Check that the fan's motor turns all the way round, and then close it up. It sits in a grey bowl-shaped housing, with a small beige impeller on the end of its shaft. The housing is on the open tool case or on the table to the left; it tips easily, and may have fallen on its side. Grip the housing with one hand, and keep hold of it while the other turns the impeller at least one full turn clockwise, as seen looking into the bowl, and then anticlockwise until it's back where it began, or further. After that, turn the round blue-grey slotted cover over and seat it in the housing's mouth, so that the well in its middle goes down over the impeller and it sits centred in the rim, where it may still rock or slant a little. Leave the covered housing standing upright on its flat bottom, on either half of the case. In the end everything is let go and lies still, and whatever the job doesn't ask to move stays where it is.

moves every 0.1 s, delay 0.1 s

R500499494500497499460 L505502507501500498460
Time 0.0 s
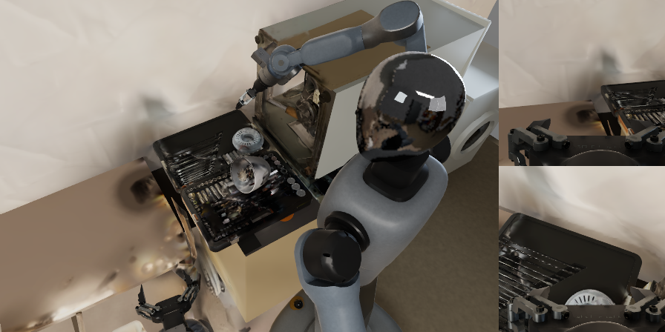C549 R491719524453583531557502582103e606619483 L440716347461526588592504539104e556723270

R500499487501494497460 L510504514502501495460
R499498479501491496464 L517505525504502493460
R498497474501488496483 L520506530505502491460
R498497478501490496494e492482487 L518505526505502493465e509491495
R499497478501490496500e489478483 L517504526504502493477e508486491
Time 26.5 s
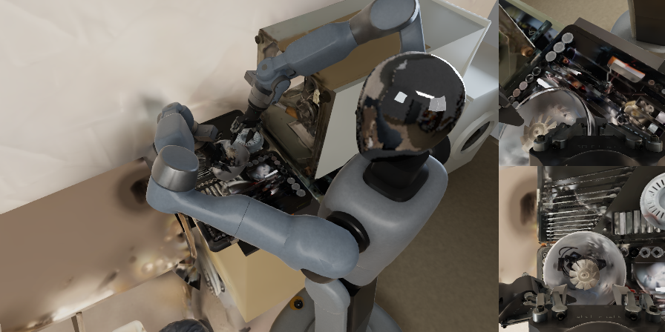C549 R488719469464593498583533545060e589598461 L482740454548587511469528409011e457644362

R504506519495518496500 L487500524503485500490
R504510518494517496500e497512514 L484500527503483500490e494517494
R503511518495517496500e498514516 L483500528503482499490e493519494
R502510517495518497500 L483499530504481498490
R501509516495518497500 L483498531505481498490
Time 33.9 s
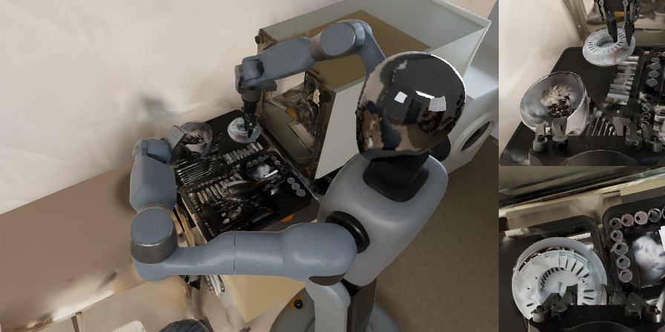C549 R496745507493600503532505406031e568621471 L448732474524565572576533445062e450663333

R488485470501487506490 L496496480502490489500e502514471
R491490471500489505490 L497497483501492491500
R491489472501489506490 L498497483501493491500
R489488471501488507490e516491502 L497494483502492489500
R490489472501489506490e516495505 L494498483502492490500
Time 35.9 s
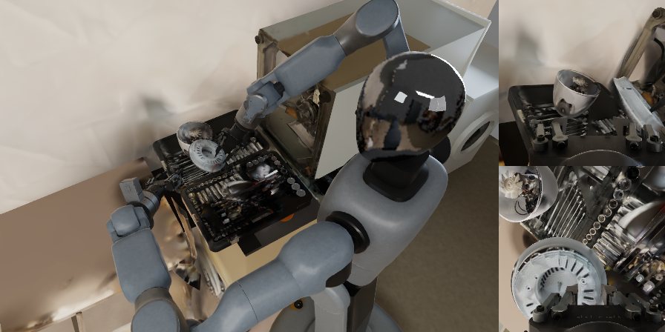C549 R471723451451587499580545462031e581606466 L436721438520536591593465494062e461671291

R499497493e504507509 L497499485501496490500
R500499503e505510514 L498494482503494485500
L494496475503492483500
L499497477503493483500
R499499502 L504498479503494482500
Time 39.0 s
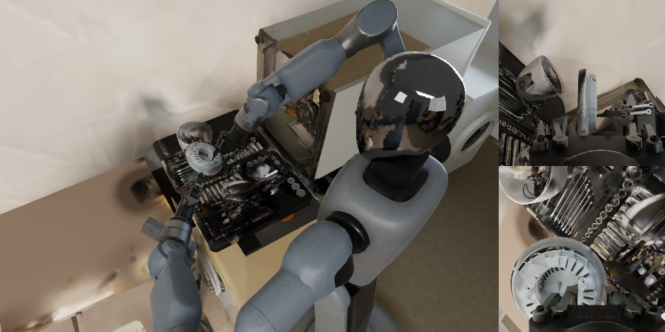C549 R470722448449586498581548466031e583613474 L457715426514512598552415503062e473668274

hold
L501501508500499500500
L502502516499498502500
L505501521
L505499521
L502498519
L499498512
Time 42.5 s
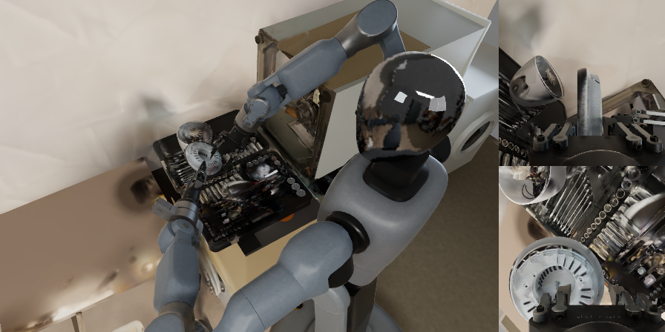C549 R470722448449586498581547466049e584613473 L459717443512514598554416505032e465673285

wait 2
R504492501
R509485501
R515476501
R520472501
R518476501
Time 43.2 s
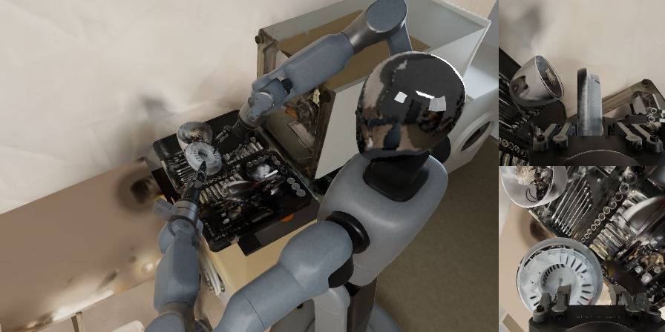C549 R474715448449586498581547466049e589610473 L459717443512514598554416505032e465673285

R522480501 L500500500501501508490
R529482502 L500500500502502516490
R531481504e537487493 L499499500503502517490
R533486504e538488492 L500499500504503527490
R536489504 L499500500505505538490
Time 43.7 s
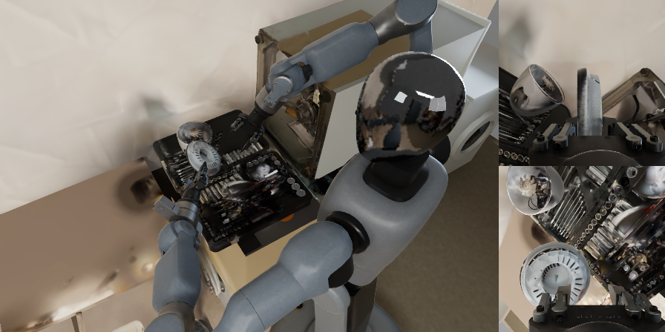C549 R486704450448586498581548466049e604605472 L459717443512514598573431501032e465673285

R527494503 L500499500504504528490
R512498501 L499498501504504530490
R504501500 L500499501505505542490
R502501500 L499498501507506547490e502506498
L501498501507507546490e502508498
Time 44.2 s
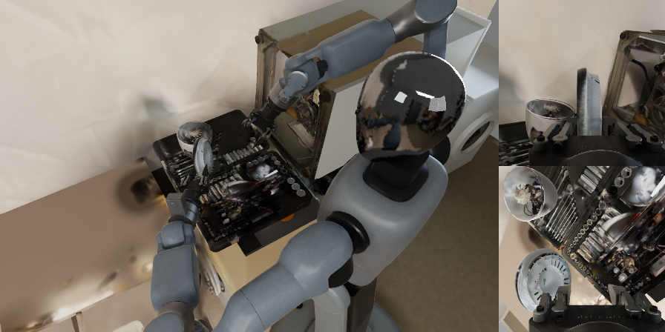C549 R494702451449586498581548466049e614603471 L459717442512514598599494488032e465673285

L499499501505505537490
L499498501505503530490
L498498511504501522490
L497500520502499516490
L497500527501498516490
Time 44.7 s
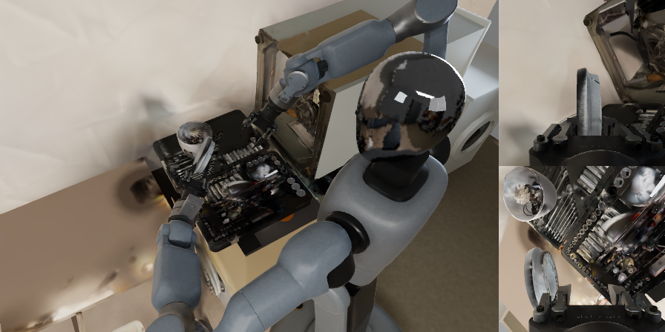C549 R495702451449586498581548466049e614603471 L458718445510513599585551484032e465675286

L494499528502497517490
L495498530502497518490
L494499530501497518490
L494499530501497518490e491516523
L494500529500497518490e492517524
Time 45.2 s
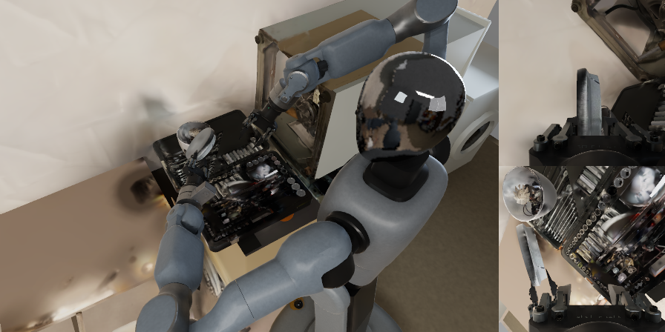C549 R495702451449586498581548466049e614603471 L455718459501514599565575489032e459680297

L494500529500497517490
L494499530500498517490
L494499530500498518490
L493501529499497518490
L494501529498497518490
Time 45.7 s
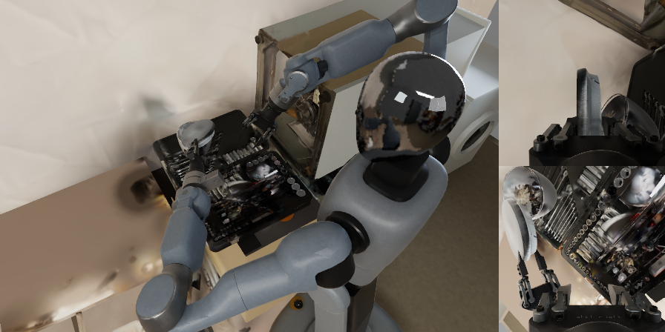C549 R495702451449586498581548466049e614603471 L452719474492514599537592490032e455686311

L494499530498497518490
L494500529498497517490e497509530
L495502528497498517490e498509530
L494504525498498515490
L494503522498498513490
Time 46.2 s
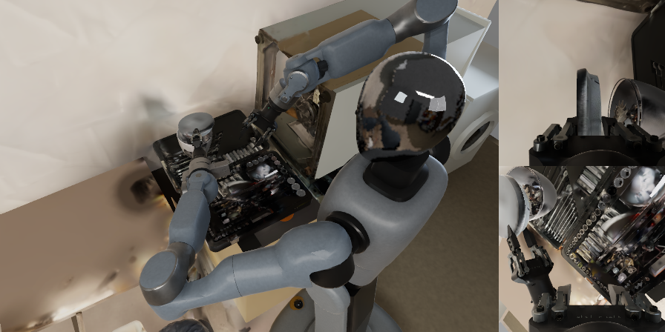C549 R495702451449586498581548466049e614603471 L449721488482514597508599487032e453689325

L495504517498498510490
L497505512499499507490
L499507508499499505490
L499507506499499503490
L501505505500500502490
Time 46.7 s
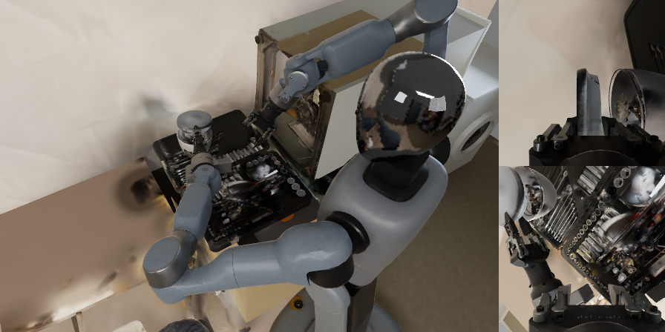C549 R495702451449586498581548466049e614603471 L447724494478514596494599484032e453690333

L500505504500500503490
L500505504
L501504505500500502490
L500504504
L501504503500500502490
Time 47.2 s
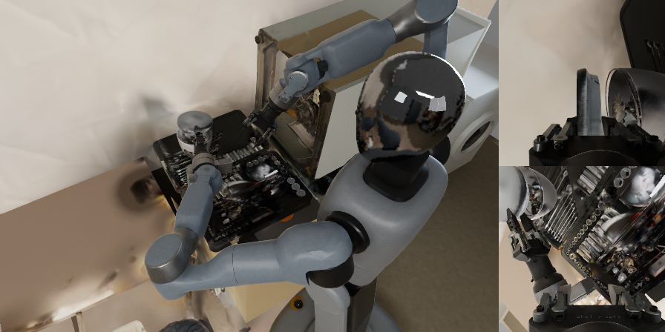C549 R495702451449586498581548466049e614603471 L447726496477514596491598483032e453690336

L501502502
L502499502
L501499501
L501499501
L501499501
L502499501
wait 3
L499501500502500498490
L498502499503500496490
L495505498505500494490
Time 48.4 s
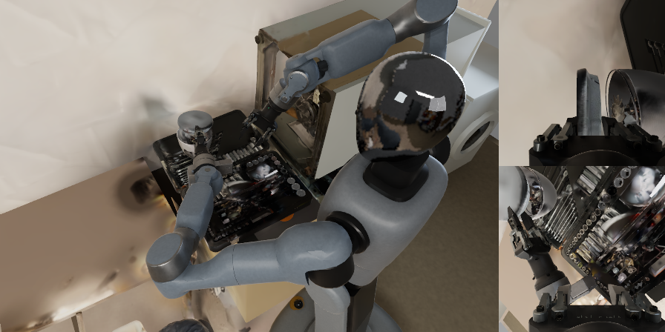C549 R495702451449586498581548466049e614603471 L447727497477512597491598485032e453692337

L493503498507500493490
L491507497506499493490
L492507498506499494490
L494509500505500495490
L495513500503500496490
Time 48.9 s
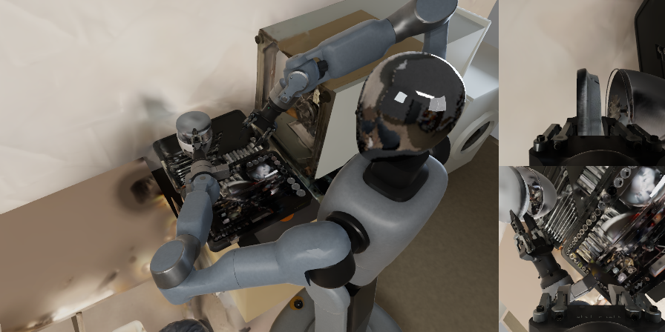C549 R495702451449586498581548466049e614603471 L445729496478504598501600496032e455697336

L496512500
L498510501
L499507502
L498505501
L499505500
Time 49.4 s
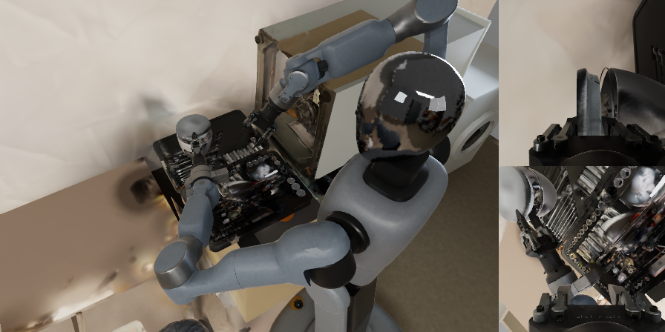C549 R495702451449586498581548466049e614603471 L444734497478503598504600498032e457700337

L500505500
L500507500
L500508500
L500509500
L501509500e503507499
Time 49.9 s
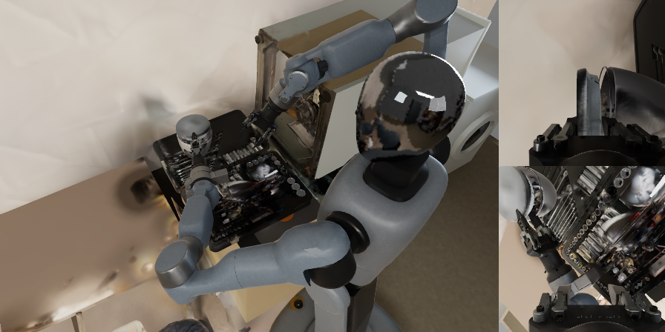C549 R495702451449586498581548466049e614603471 L444734497478501598503600499032e457701337

L501510499e503506499
L501510499
L501510499
L501510499
L501510499
L501510499
L501510499
L502504499497500500490
L502498499496500501490
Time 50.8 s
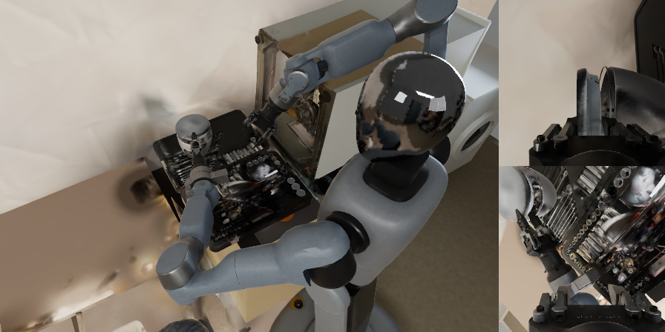C549 R495702451449586498581548466049e614603471 L444734497478501598503600499032e457702337

L505496498493500503490
L505494498492499506490
L506492499493500507490
L507495499493500506490
L503498498495500504490
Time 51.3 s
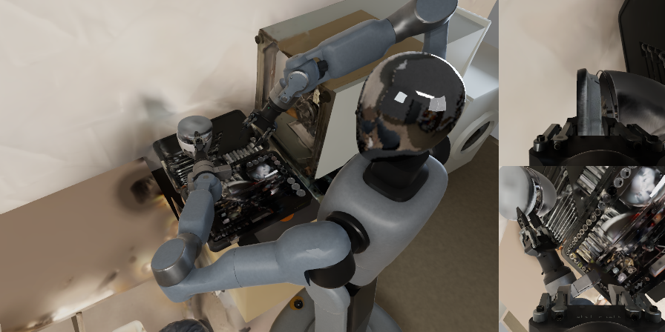C549 R495702451449586498581548466049e614603471 L446734497476512596495599487032e455697337

L503497499497500503490
L501500498496500503490
L502499499
Le501503497
Le501504497
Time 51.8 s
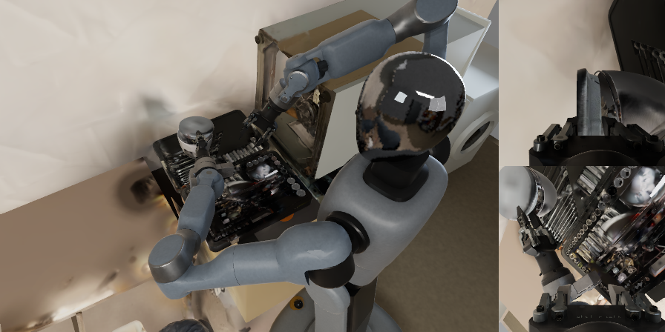C549 R495702451449586498581548466050e614603471 L447733497476516596490598481032e454694337

hold
hold
hold
hold
hold
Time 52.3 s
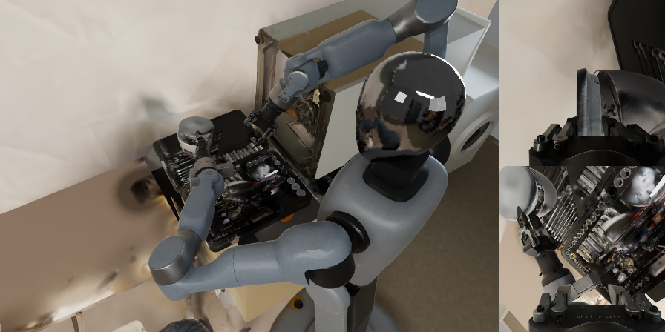C549 R495702451449586498581548466050e614603471 L447733496476516596490598481032e454695337

hold
L499502500
L498504500501500499490
L497506499502500499490
L497507499
L498505500
L499502501
hold
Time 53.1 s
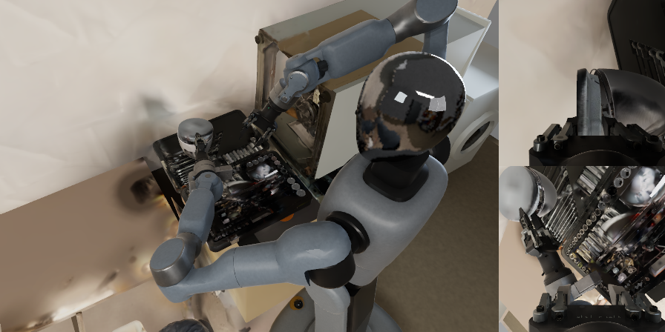C549 R495702451449586498581548466050e614603471 L446735496476515596491598483032e455696336

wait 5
L500498500501500501514
L500496500501500501510
L502496494500500500508
L504496487
L503496482
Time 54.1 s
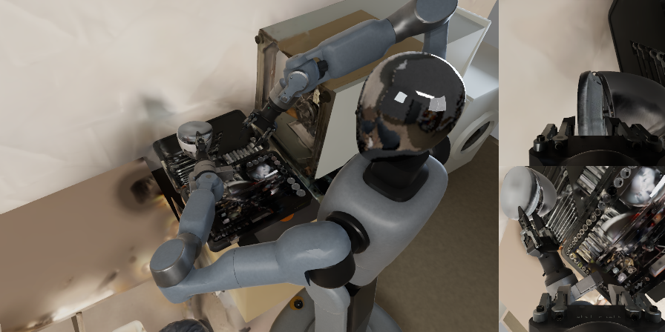C549 R495702451449586498581548466050e614603471 L447734495476514596490598483040e455696335

L504497482
L506498481
L506498480
L508490473e502498471
L509482467e503494464
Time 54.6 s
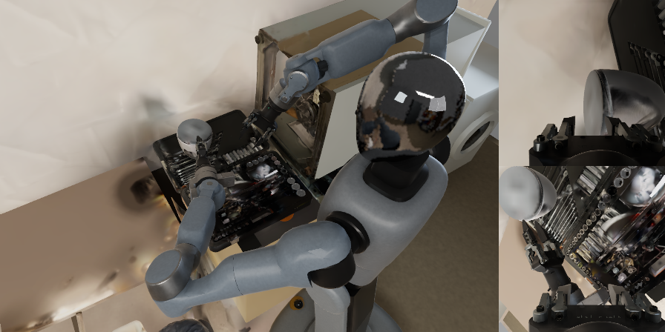C549 R495702451449586498581548466050e614603471 L449732485476514596490598483040e455694326

L510476467
L511476469
L509481477
L506485484
L504492492
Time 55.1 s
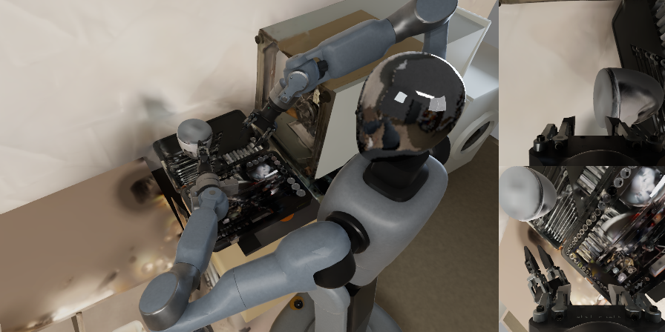C549 R495702451449586498581548466050e614603471 L452722471476514596490598483040e456689311

L500496497
hold
hold
hold
hold
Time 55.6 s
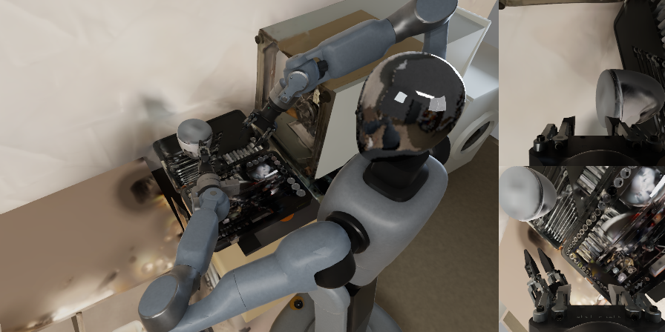C549 R495702451449586498581548466050e614603471 L453721470477514596490598483040e456688310

hold
hold
hold
hold
hold
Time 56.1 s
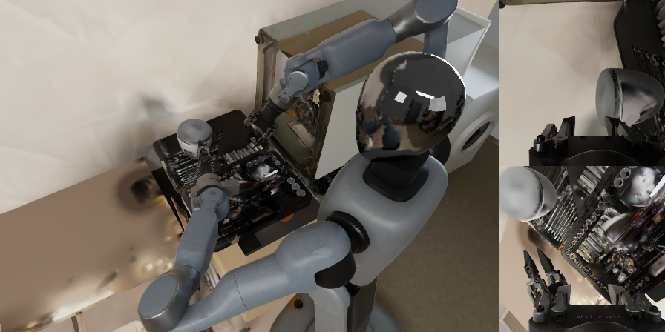C549 R495702451449586498581548466050e614603471 L453721470476514596490598483040e456688310

hold
hold
hold
hold
hold
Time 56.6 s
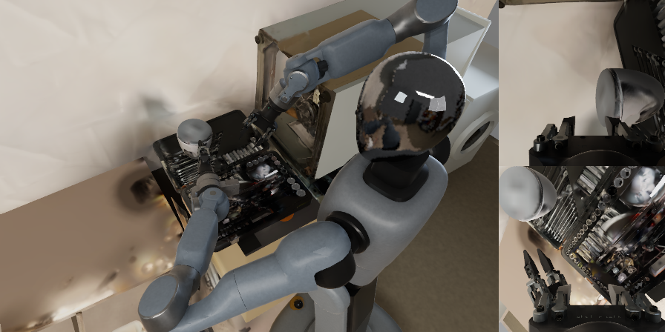C549 R495702451449586498581548466050e614603471 L453721470476514596490598483040e456688310

done
